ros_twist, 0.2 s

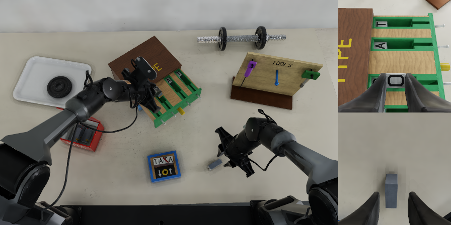R 167 -192 57, -12 23 -96, -87 -49 -1, 31. L 371 27 162, 40 -54 -74, -81 -59 -1, 21. Camera -1 -4 865, 38 -2 -92, -3 -100 1

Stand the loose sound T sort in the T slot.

right_twist: {linear: {x: 0.000, y: 0.000, z: 0.000}, angular: {x: 0.00, y: 0.00, z: 0.00}}
right_gripper: {position: 0.032}
left_twist: {linear: {x: -0.007, y: 0.023, z: -0.006}, angular: {x: 0.00, y: 0.00, z: 0.00}}
left_gripper: {position: 0.011}
